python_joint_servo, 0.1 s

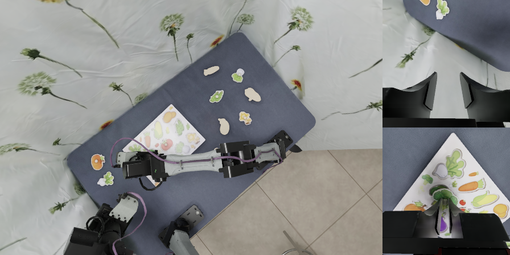R joints 58 134 108 -38 14 7, 311 177 41, 43 25 -87, 70 -69 15, 13. L joints 28 65 72 -73 4 98, 210 390 237, 39 14 -91, -86 -31 -41, 49. Camera 211 25 964, 9 -7 -99, -63 -78 0
right.servo_j([1.007, 2.334, 1.888, -0.656, 0.238, 0.120])
right.gripper.move(0.013)
left.servo_j([0.491, 1.139, 1.262, -1.268, 0.066, 1.707])
left.gripper.move(0.049)

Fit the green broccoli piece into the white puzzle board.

right.servo_j([1.007, 2.346, 1.886, -0.638, 0.231, 0.130])
right.gripper.move(0.000)
left.gripper.move(0.050)
